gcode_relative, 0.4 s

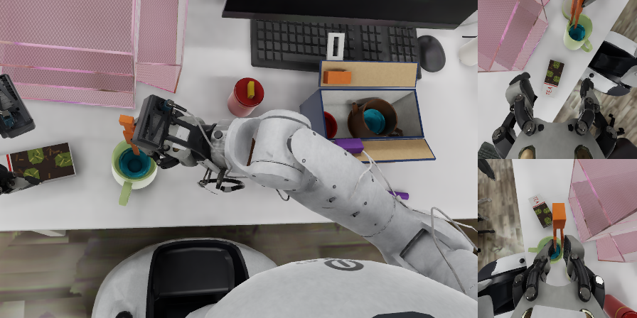R 338 181 156, 22 81 -54, 96 -26 0, 18. L 299 351 193, 29 -50 -82, -87 -50 0, 88. Camera 151 189 851, 20 -24 -95, -4 -97 24

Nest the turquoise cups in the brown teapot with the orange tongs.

T1 G91 G1 X0.0 Y-0.1 Z-9.3 A0.0 B0.0 C0.0 S13.3
T2 G91 G1 X0.0 Y0.0 Z0.0 A0.0 B0.0 C0.0 S88.1
